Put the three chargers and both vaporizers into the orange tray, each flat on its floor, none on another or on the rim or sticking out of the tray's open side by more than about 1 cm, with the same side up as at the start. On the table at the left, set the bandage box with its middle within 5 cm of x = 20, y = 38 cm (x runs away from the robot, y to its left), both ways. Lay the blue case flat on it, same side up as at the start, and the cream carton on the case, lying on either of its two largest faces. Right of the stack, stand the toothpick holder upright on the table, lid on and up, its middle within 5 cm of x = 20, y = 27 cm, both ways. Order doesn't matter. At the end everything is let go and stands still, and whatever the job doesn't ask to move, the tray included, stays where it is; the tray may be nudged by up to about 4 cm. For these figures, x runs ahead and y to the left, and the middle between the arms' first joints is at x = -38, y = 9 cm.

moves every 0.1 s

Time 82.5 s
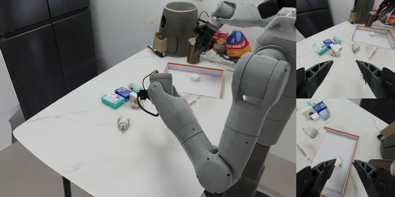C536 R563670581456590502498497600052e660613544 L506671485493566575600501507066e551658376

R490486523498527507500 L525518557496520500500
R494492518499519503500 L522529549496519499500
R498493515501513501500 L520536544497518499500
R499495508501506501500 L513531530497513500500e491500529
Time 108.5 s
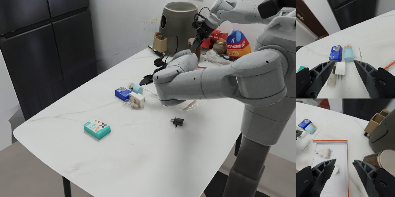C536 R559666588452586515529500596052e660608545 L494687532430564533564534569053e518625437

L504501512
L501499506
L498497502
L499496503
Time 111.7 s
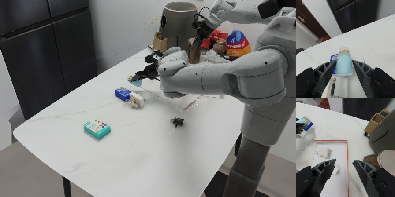C536 R559666588452586515529500596052e660608545 L483686540429563533563535569043e522623444

L500486502
L499493501
L499497500
L499497501
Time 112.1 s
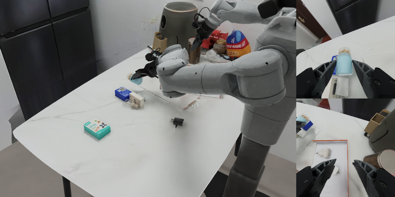C536 R559666588452586515529500596052e660608545 L483684540430563533563535569043e521622443

L499497501
L499498501
hold
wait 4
L500500495500504500490
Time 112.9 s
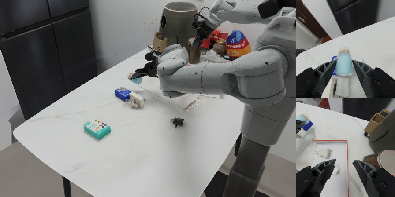C536 R559666588452586515529500596052e660608545 L483683540430563534564534569043e520621441

L499500490500507500490
L495500475500516500490
L496500465500523500490
L492500451499529501490
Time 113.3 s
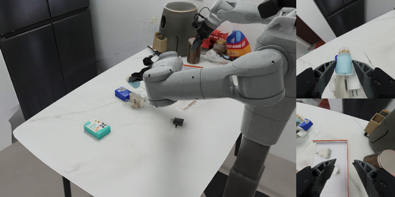C536 R559666588452586515529500596052e660608545 L481683530441563551580534550043e509617423

L496500447499533500490
L493501440499533500490
L493501441499534500490
L491501440499534501490
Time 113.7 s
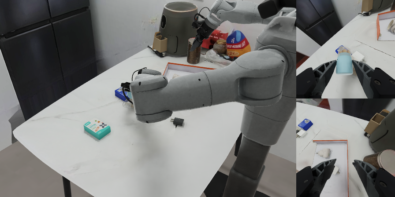C536 R559666588452586515529500596052e660608545 L480683512470563572594533510043e501606394

L489501441499532501490e508484445
L488502440499532501490e510491459
L486501441500532500490
L485506447499527501490
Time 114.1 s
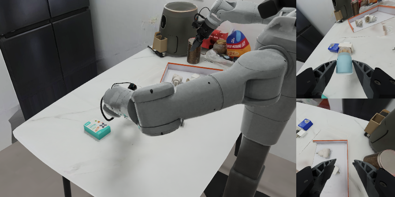C536 R559666588452586515529500596052e660608545 L478682486512562577585534459043e504601377

L486511453499523501490
L492524470499515500490
L494536484499506501490
L502539493498503500490
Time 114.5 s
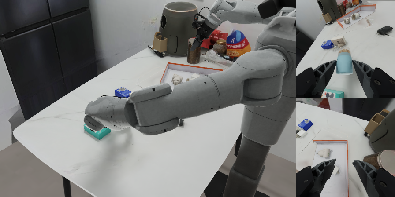C536 R559666588452586515529500596052e660608545 L475691477526562574575535444043e504605381

L501536495
L501525497
L502516496
L501508498500500500516
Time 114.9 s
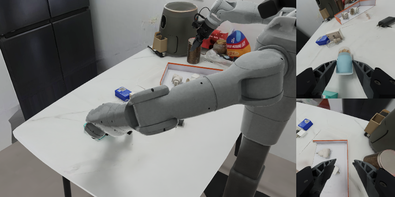C536 R559666588452586515529500596052e660608545 L475699476526563573575535444045e503609385

L502504498500500500516
L502503498500500500512
L502503498
L502503497
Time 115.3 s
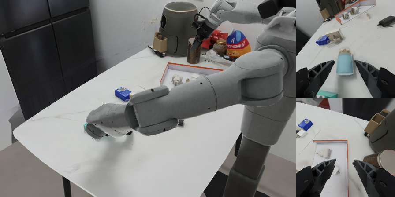C536 R559666588452586515529500596052e660608545 L475699476525563574575535444058e503609385

L502503497
L501502498
hold
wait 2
L500500500496500501500
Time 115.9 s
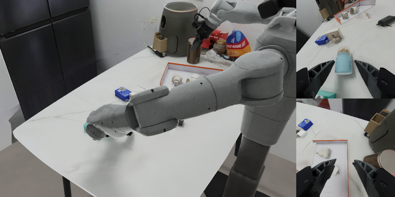C536 R559666588452586515529500596052e660608545 L475700475525564573575534444058e503608384

L500501500493499502500
L499498501486497506500
L499499500479496510500
L501495503474496512500
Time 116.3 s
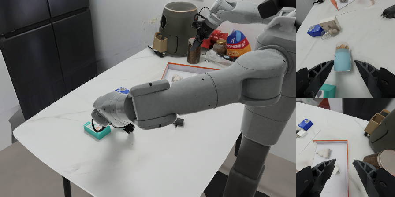C536 R559666588452586515529500596052e660608545 L474702474514583555576526440058e502602386

L502496503471496513500
L503495505470496513500
L502497503469496513500
L501497502469496514500
